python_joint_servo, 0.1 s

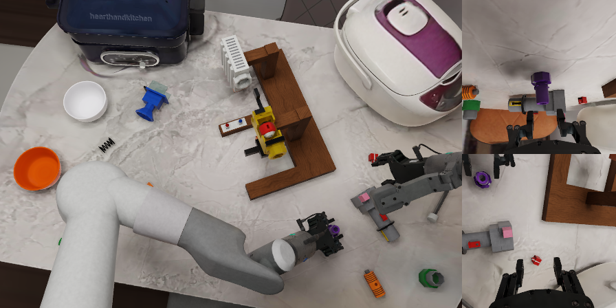R joints 120 67 -128 -96 17 -18 62, 438 -266 169, 16 33 -93, 73 60 33, 42. L joints -70 9 102 -110 80 -24 -51, 312 -188 73, 39 -59 -70, 83 55 0, 32. Camera 178 29 949, 30 5 -95, 16 -99 0
right.servo_j([2.090, 1.175, -2.226, -1.682, 0.296, -0.314, 1.081])
right.gripper.move(0.042)
left.servo_j([-1.214, 0.150, 1.775, -1.914, 1.403, -0.423, -0.886])
left.gripper.move(0.032)

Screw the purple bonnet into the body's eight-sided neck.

left.servo_j([-1.198, 0.134, 1.795, -1.875, 1.434, -0.409, -0.858])
left.gripper.move(0.034)
